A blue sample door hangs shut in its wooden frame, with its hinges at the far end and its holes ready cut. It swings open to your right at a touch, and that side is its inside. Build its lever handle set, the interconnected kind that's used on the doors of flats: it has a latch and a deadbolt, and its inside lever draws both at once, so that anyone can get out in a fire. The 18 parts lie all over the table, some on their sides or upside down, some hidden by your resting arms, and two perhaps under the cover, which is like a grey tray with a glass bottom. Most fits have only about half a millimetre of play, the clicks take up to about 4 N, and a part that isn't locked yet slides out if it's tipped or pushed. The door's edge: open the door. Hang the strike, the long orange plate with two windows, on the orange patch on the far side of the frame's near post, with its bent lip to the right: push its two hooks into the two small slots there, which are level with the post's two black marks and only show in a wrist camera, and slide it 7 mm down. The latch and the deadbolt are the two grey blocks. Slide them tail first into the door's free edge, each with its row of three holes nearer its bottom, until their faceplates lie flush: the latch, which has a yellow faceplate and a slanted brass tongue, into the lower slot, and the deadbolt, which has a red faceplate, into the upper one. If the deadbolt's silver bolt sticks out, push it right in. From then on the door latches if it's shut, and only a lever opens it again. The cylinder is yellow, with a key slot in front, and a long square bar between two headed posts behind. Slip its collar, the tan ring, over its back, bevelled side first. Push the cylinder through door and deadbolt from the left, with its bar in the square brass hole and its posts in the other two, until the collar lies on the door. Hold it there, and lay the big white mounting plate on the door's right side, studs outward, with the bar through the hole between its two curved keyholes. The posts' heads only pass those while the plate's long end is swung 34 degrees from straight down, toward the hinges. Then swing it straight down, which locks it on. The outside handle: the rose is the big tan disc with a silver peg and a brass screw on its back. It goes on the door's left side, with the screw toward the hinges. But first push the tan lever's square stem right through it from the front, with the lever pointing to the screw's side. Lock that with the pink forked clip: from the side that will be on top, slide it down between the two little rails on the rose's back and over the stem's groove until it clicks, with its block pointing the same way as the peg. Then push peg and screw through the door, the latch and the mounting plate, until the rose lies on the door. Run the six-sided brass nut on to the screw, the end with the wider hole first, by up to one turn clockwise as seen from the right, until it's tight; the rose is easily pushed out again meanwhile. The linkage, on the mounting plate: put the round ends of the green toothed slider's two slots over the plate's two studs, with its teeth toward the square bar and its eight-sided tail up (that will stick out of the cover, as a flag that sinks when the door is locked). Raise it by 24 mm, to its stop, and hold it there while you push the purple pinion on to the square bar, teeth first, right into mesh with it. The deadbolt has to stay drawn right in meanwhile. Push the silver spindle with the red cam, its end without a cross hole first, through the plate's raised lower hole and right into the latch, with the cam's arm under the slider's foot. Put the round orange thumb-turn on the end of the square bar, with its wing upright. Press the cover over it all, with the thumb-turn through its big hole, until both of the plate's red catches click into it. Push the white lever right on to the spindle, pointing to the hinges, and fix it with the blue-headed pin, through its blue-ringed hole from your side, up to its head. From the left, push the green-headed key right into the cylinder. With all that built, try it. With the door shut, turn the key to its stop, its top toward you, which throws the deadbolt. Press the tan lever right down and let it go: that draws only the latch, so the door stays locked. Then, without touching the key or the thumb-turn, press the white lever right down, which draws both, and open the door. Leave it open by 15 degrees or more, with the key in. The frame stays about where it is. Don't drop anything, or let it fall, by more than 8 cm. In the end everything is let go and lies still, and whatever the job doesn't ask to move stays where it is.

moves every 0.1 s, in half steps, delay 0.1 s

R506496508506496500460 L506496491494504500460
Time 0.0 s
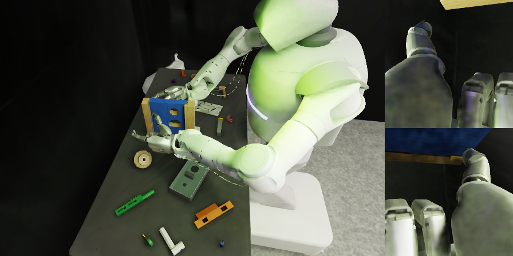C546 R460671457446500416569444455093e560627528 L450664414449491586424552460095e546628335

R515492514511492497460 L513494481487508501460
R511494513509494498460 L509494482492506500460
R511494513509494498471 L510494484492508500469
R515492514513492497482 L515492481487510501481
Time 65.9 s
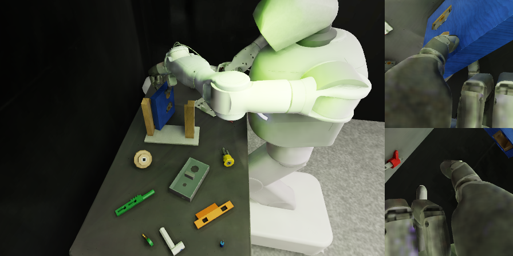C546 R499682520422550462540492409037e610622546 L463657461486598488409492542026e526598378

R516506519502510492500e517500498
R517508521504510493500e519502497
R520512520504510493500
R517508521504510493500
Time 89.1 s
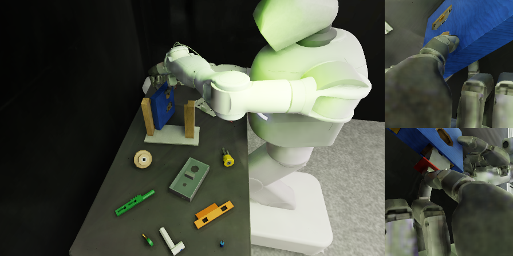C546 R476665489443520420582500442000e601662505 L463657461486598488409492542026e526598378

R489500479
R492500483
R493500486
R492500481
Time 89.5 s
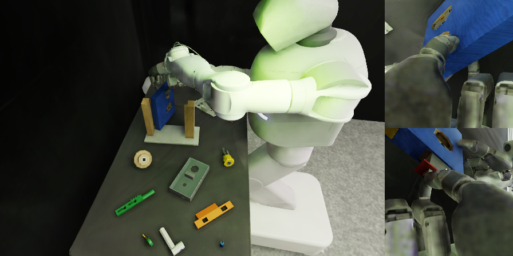C546 R474665486443520420582500442000e600662503 L463657461486598488409492542026e526598378

R492500481
R492500483
R492500483
R494500490
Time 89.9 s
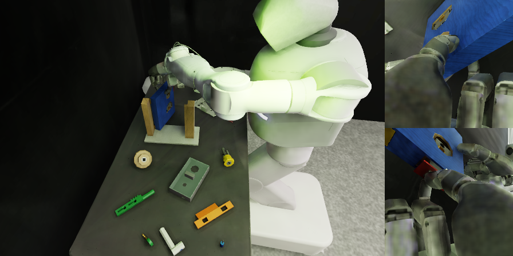C546 R472665482443520420581500442000e599662502 L463657461486598488409492542026e526598378

R498500493
R496500491
R501500498
R504500507
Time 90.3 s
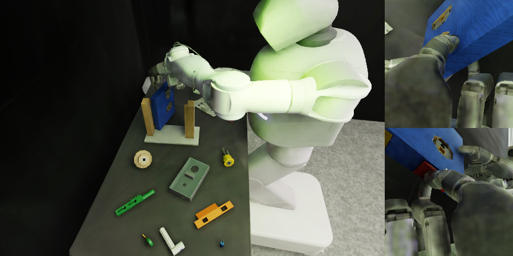C546 R472665481443520420581500442000e598663501 L463657461486598488409492542026e526598378

R506500510
R504500509
R504500509e503496513
R504500507e505496514
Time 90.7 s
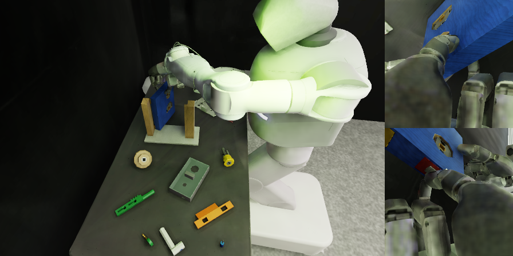C546 R472665483443520420582500442000e598662502 L463657461486598488409492542026e526598378

R504500507
R504500507
R504500507
R503500505
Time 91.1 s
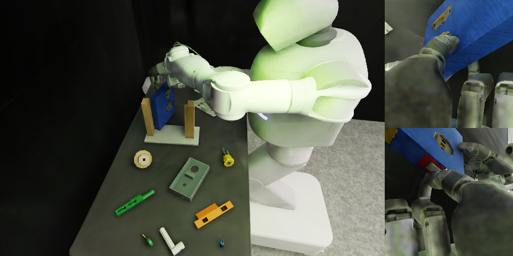C546 R473665484443520420581500442000e599662504 L463657461486598488409492542026e526598378

R503500505
R504500507
R504500507
R504500507
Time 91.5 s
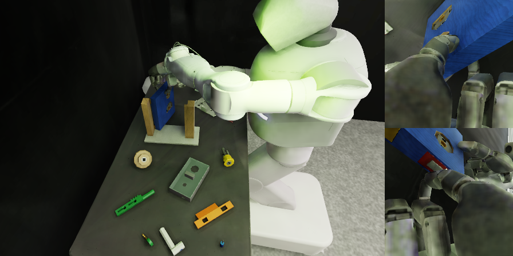C546 R474666485443520420581500442000e600662504 L463657461486598488409492542026e526598378

R504500507
R503498505
hold
hold
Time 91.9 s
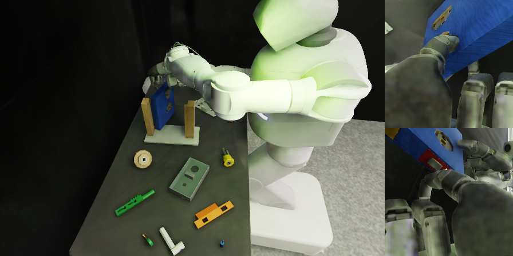C546 R474665486443520420582500442000e600662504 L463657461486598488409492542026e526598378

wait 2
R498500499498506501500
R497502497498512501500
R497502495500516500500
R495500497501518498500
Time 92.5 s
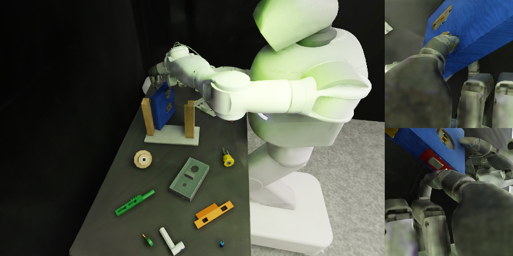C546 R474665486438519423578500437000e601662502 L463657461486598488409492542026e526598378

R495502495501520498500
R495502495500520500500
R495502495500518500500
R496500493500516500500
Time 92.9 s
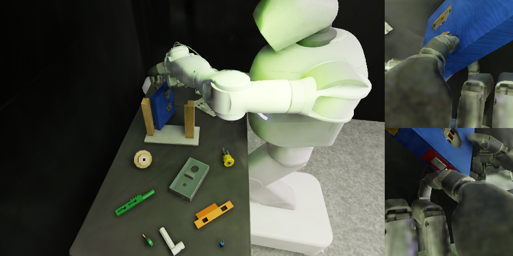C546 R473666486428519433568499427000e603664497 L463657461486598488409492542026e526598378

R495500488500508500500
R492502483
R493500488
R494500490
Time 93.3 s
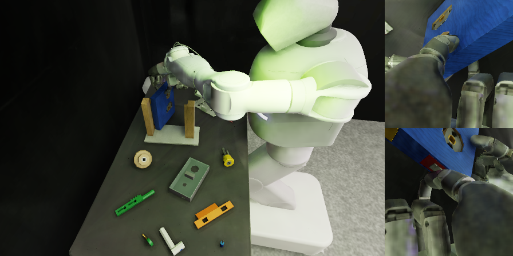C546 R472666483425519437564499423000e603664494 L463657461486598488409492542026e526598378

R494500490
R499500498e501498513
R504500507e504496516
R505500512
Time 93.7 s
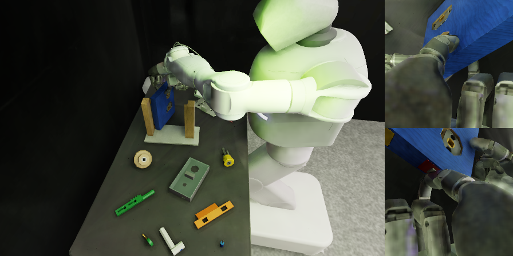C546 R471666482425519437564499423000e603664494 L463657461486598488409492542026e526598378

R504500509
R504500507
R504500507
R502500507
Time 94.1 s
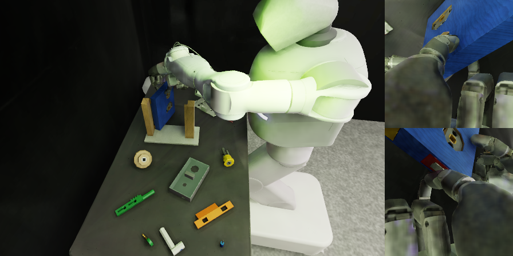C546 R472666484425520437564499423000e604664496 L463657461486598488409492542026e526598378

R502500507
R503500505
R505500505
R504500507
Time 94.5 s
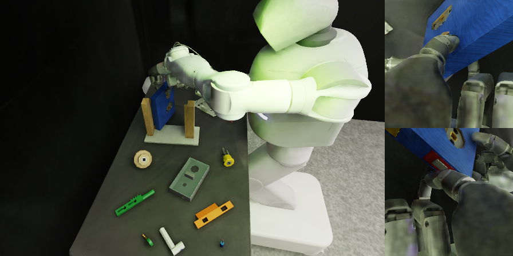C546 R472666485425520437564499423000e604664496 L463657461486598488409492542026e526598378

R502500507
R502500507
R504500507
R504500507
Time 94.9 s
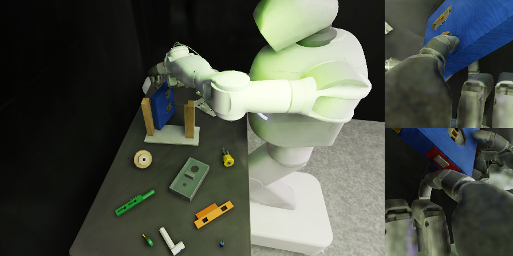C546 R473666487425520437564499423000e605664497 L463657461486598488409492542026e526598378

hold
hold
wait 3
R498498493
R495498488
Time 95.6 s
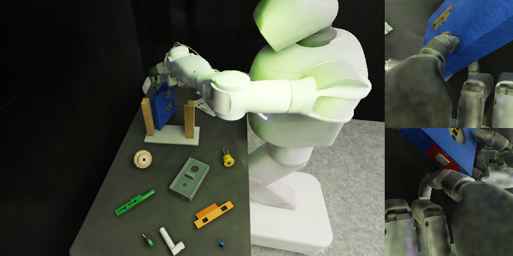C546 R474666487425519437564499423000e605664497 L463657461486598488409492542026e526598378

R495498486
R495500488
R494500490
R496500493
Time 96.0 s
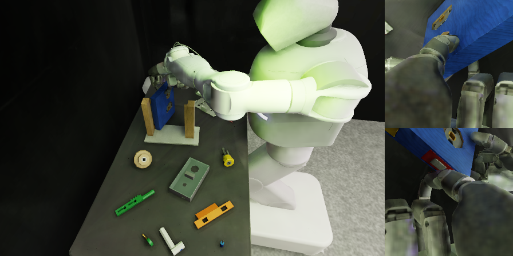C546 R473665485425519437564499423000e604664496 L463657461486598488409492542026e526598378

R496500493
R496500493
R496500493
R496500493
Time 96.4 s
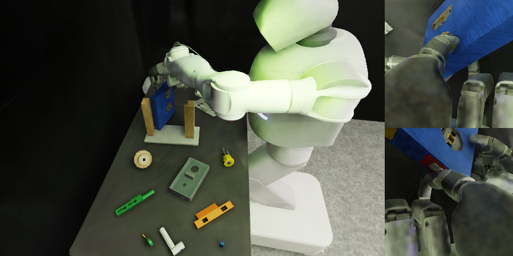C546 R472665483425519437564499423000e604664496 L463657461486598488409492542026e526598378

R498500493
R497500495
R497500495
R496500493
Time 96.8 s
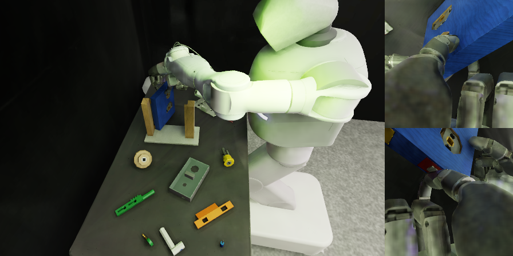C546 R471665482425519437564499423000e603664495 L463657461486598488409492542026e526598378

R496500493
R497500495
R497500495
R497500495
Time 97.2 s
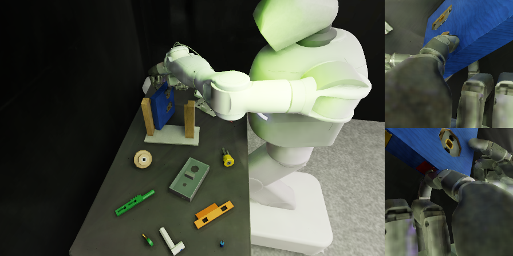C546 R471665481425519437564499423000e603664495 L463657461486598488409492542026e526598378

R497500495
hold
hold
hold
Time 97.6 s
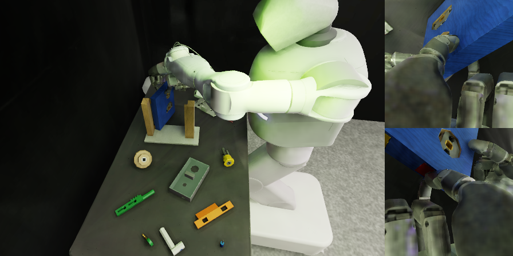C546 R471665481425519437564499423000e603664494 L463657461486598488409492542026e526598378

R501500504
R504500509
R505500512
R506500510
R504500507
R502500507
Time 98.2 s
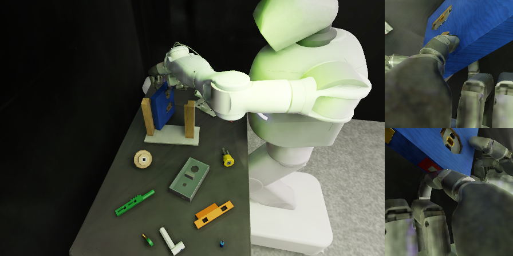C546 R472665483425519437564499423000e603664495 L463657461486598488409492542026e526598378

R503500505
R503500505
R502500507
R502500507
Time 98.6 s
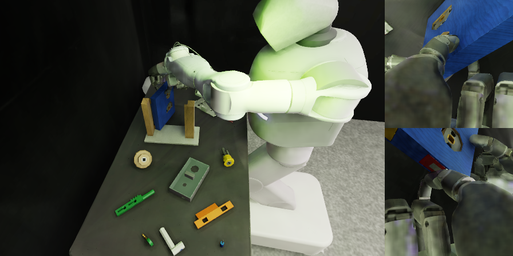C546 R472665484425519437564499423000e604664496 L463657461486598488409492542026e526598378

R504500507
R504500507
R502500507
R502500507
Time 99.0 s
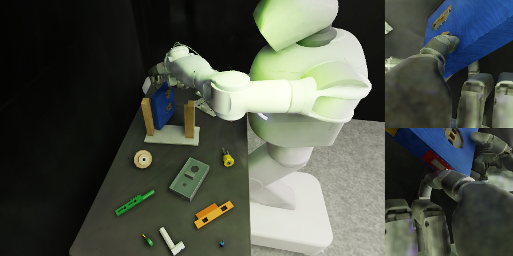C546 R473665485425519437564499423000e605664496 L463657461486598488409492542026e526598378

R504500507
R505500505
hold
hold
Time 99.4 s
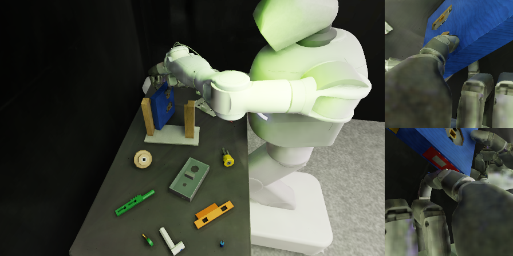C546 R474665486425519437564499423000e605664497 L463657461486598488409492542026e526598378

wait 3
L501500498500500500522
L501500498500500500522
L498500499500500500519
L497500497
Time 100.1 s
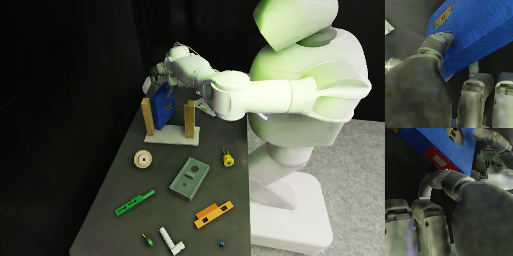C546 R474665487425520437564499423000e605664497 L463656461486598488410493542041e526598377

L497500497
L497500495
L495500495
L497488497
L501476498
L501474498
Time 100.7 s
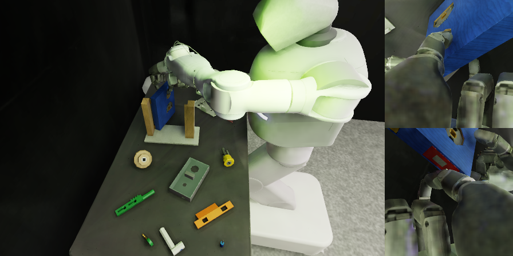C546 R474665487425520437564499423000e605664497 L464655462486598489410492543042e526597378

L499474498
L500472500
L501472498
L499486498
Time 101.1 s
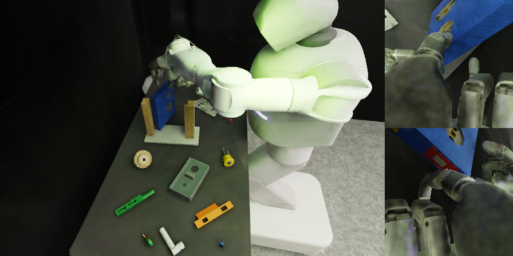C546 R474665487425519437564499423000e605664497 L464649462486598489410492543042e526595377

L497498495
L497500495
L497500495
L495502495
L495502495
L497500495
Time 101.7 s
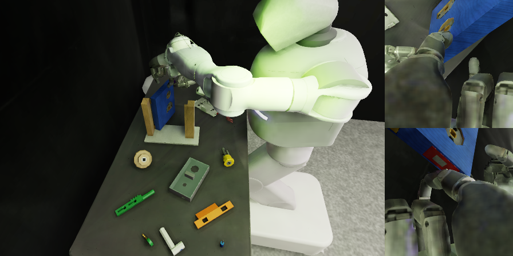C546 R474665487425519437564499423000e605664497 L465648462486598489410492542042e526594377

L497500495
L497502495
L497502495
L497500495
L497500495
L495500495
L497502497
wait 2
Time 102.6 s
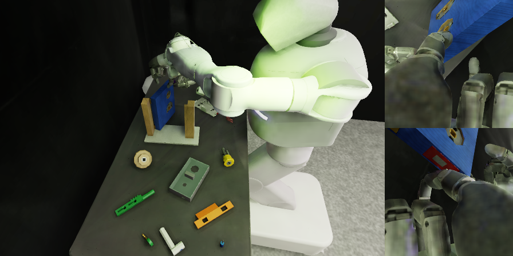C546 R474665487425519437564499423000e605664497 L464648462486598488410492542042e526594377

hold
R503498511500500500530 L504492493
R508498523500500500530 L507484489502502501500
R512498526500500500520 L507478487502504501500
R507500514 L504488491
R500492506496500499500 L506498485502504501500
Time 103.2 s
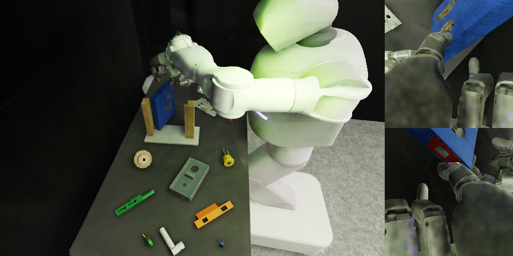C546 R475665491425519437564499423028e607663499 L466645460486598489410492544042e526593373

R497482503492498498500 L510504478501506502500
R495480503492498498500 L507506473501506502500
R495480505494498498500 L507506473503506503500
R497480505494498498500 L508506471503506503500
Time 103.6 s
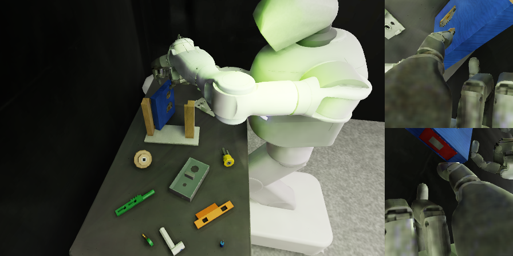C546 R475662491426517435565495424028e606663499 L468646456484598491413490548042e526593367

R497480505493498496500 L510506472501508502500
R497482503495498497500 L508506477502506501500
R495482503494498498500 L506504477502506501500
R495480503492496498500 L507506473501508502500
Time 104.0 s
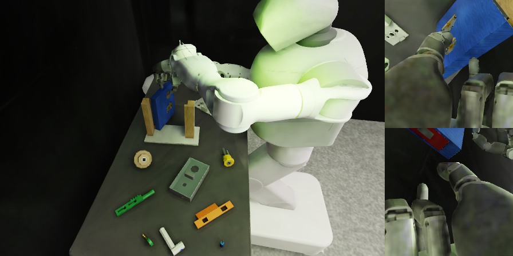C546 R474658492427516433566490426028e605663500 L470647451482598494415488552042e527593360

R495478503492496498500e492496514 L508506471503506503500
R495478505492498498500 L509506473503506503500
R495478505492498498500 L509506473501506502500
R495478503492498498500 L509506473501506502500
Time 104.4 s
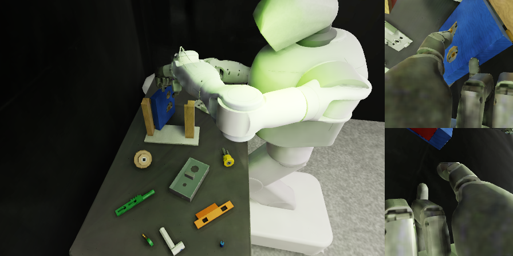C546 R473653493429513430568485428028e604662502 L472648446480598496418486556042e529593353

R495478503492498498500 L509504473503508503500
R495480503492498498500 L509504473504508501500
R495480503495498497500 L507506473502506501500
R495478503495498497500 L507506473501506502500
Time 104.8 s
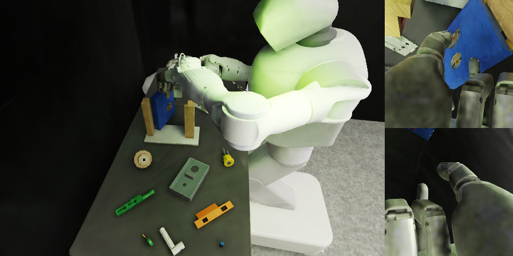C546 R472649493431510429569479430028e602662502 L474650440479598500422484560042e531594346

R495478505492496498500 L509506473503506503500
R495478503492496498500 L509506473503506503500
R495478503492498498500 L509506473501506502500
R495478503492498498500 L509506473501508502500
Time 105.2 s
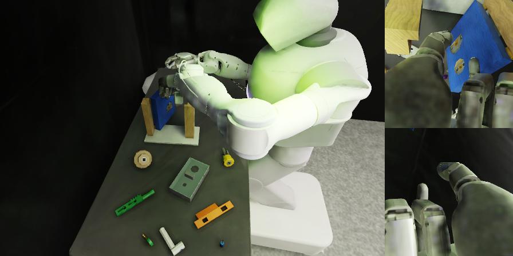C546 R471644494433508427570474433028e600662503 L476651435477597502425481564042e534594340

R493480504492498498500 L509506473501508502500
R495480503492498498500 L509506473502506501500
R495480503492498498500e491496512 L509504473502506501500
R495478503492498498500e490494514 L509506473501506502500
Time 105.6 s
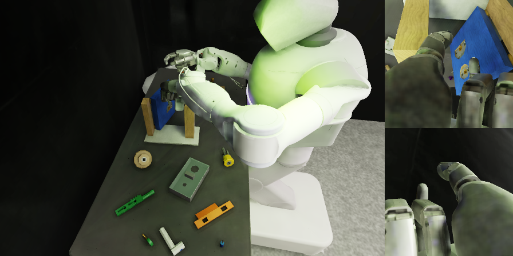C546 R470640495434504425570469436028e598662503 L479652429477597505429480567042e537594334

R495478505493498496500 L509506473501504502500
R495478503493496496500 L511508474502504501500
R495478503494496498500 L511508474502506501500
R495478503494498498500 L509508473502506501500
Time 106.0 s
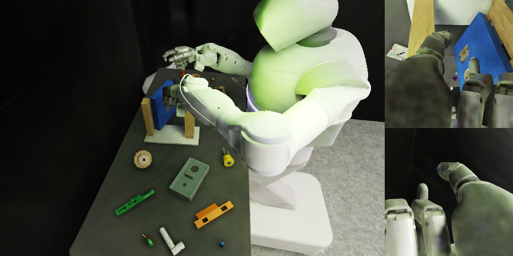C546 R469635495436501423571464440028e595661505 L481654424476597507432478570042e540594329

R495478503492498498500 L509506473502506501500
R495478503492498498500 L511506476501506502500
R495480503492498498500 L511508476
R495480503492496498500e490490520 L511508476502504501500
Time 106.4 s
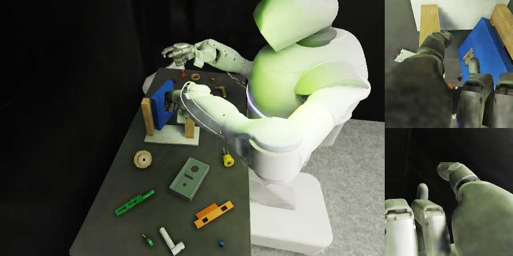C546 R468631496437498422572460443028e593660506 L483655419475596509435476572042e544595324

R495478503493496496500e491488527 L511508476
R495478505493498496500 L511508474502504501500
R495478503492498498500 L511510474
R495480505492498498500 L511510474500504500500
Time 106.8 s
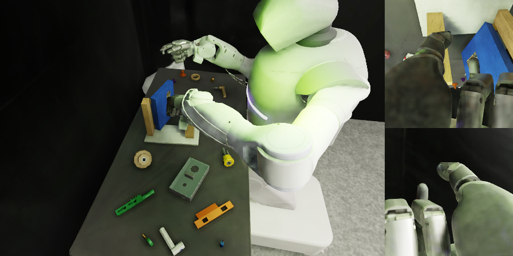C546 R467626497439495421572455447028e591659509 L485657414475596511437475574042e548595320

R495480505492498498500e492486529 L512508476500506500500
R495480503492498498500e497482536 L511508476
R495480505495498497500 L511508476502502501500
R495480503495498497500 L512508476502504499500
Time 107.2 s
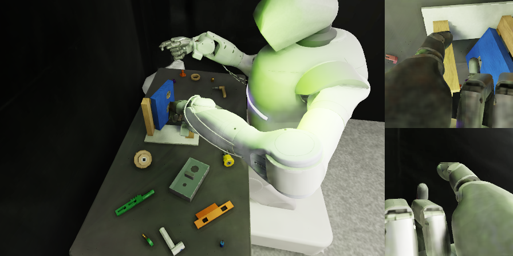C546 R467623497440492421572452450028e589657513 L488659410475596512440475576042e551596317

R495478503492498498500 L512510476
R495478505492498498500e496478538 L511510476500502500500
R495478505492498498500e498470547 L513510474500504500500
R495480505495498497500 L513510474
